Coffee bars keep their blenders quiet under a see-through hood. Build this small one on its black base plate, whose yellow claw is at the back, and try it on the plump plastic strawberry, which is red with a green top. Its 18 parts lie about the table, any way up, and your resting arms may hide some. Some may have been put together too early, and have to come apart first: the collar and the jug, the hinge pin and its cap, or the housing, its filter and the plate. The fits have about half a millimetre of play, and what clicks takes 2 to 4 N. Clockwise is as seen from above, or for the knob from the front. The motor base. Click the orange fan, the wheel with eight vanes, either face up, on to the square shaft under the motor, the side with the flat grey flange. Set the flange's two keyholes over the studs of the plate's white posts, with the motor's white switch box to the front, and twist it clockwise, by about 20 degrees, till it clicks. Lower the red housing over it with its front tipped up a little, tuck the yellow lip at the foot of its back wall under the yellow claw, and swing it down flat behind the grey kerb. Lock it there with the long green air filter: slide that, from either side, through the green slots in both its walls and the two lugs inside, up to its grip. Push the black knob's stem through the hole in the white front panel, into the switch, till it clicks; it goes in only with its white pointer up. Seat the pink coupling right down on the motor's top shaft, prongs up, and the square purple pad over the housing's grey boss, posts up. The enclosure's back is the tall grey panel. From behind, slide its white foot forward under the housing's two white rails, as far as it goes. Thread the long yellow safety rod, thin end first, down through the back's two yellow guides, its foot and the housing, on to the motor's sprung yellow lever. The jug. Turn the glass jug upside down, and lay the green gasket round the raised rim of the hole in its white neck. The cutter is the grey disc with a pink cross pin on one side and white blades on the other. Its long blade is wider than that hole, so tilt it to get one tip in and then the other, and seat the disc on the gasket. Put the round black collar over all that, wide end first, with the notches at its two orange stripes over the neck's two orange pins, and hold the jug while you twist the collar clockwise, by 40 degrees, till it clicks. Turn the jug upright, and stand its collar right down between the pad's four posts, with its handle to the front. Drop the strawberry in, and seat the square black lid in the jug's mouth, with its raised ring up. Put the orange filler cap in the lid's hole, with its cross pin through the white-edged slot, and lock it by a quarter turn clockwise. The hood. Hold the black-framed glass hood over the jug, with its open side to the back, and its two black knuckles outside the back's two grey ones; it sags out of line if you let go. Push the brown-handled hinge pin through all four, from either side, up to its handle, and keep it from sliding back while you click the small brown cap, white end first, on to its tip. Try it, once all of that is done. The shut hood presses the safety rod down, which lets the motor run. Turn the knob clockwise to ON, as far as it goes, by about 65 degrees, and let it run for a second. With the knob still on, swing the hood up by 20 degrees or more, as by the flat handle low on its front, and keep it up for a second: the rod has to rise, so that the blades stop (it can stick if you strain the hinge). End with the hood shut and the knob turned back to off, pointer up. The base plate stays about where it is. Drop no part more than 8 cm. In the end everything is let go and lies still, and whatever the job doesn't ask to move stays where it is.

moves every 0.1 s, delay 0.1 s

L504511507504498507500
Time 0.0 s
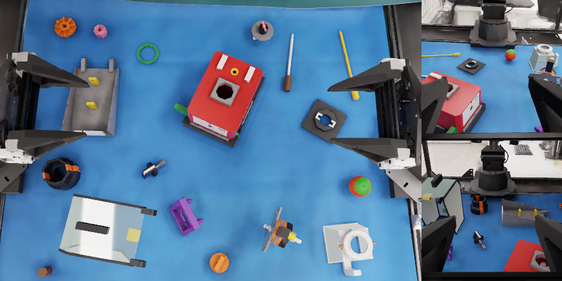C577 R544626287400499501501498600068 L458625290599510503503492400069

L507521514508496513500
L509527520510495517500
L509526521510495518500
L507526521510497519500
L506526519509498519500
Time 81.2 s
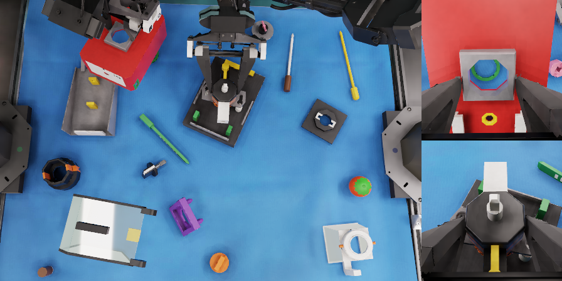C577 R511678315497548413400502504048 L462657337495599485408501540046

R501505499
R501506499
R501505499
R501504499
R501504499
R501504499
R501503499
R501503499
R501503500
R501502499
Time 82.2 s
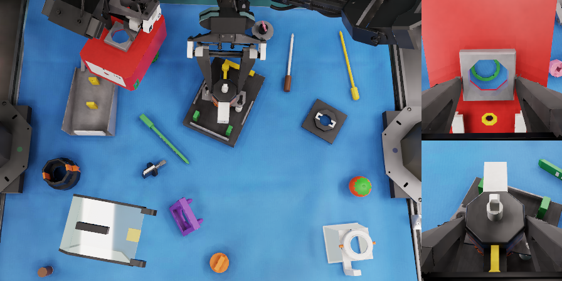C577 R511679315497549413400502504048 L462657337495599485408501540046

hold
hold
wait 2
R500502500
R500503500
R500505500
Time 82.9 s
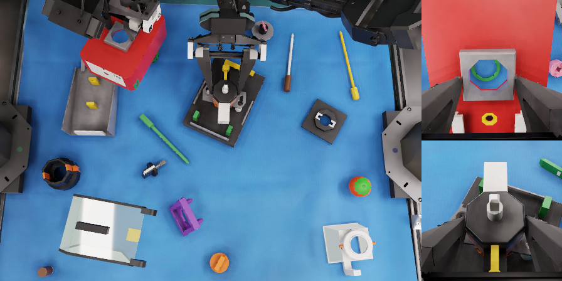C577 R511679315498549413400503504048 L462657337495599485408501540046

R500506499499500500490
R500504499
hold
hold
hold
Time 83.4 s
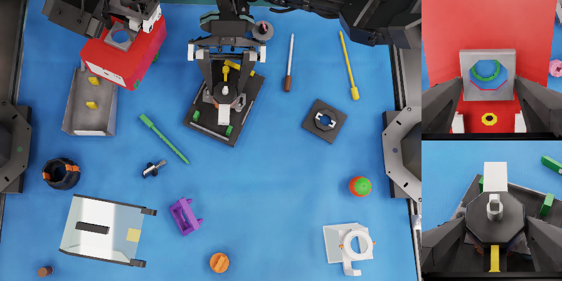C577 R511681314498548412400503504048 L462657337495599485408501540046

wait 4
R500501500
R500502500
R500504500
R500505500
R500505500
R500504500
R500504500
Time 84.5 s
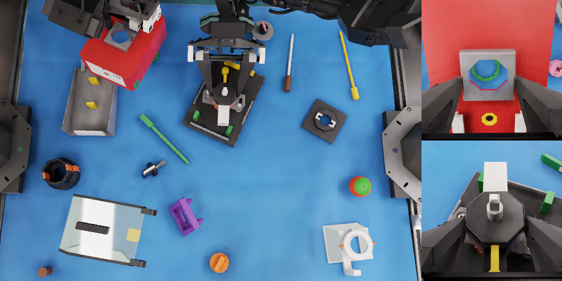C577 R511682314498548412400502504048 L462657337495599485408501540046

R500505500
R500503500
R500502500
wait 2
R500501500500503500490
R500501501500507500490
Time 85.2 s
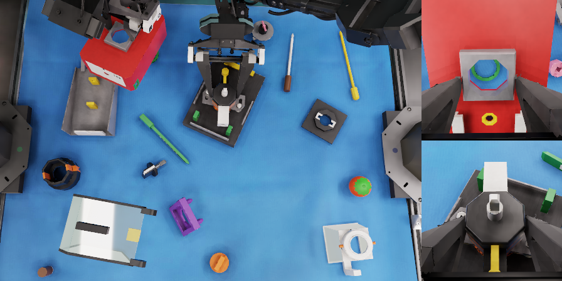C577 R511683314497547412400502504048 L462657337495599485408501540046

R500500501501509500490
R500500501502509500490
R500500501502509500490
R500500500501509500490
R500500499501509500490
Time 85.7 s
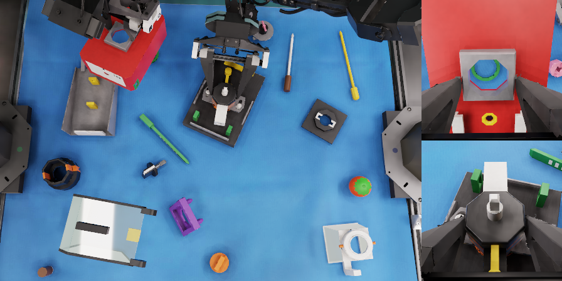C577 R511683315486547413402502517048 L462657337495599485408501540046

R499500498501509500490
R499500498501508499490
R500500499501509499490
R500500500502509500490
R501500501501509500490
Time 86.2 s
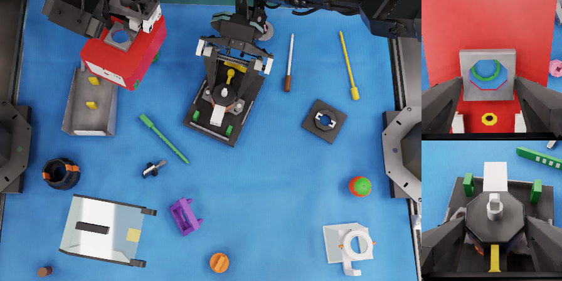C577 R511683314474547415405502530048 L462657337495599485408501540046

R501500501501509499490
R500500501501509499490
R501500501501509499490
R500500500501510499490
R500500499501506499490
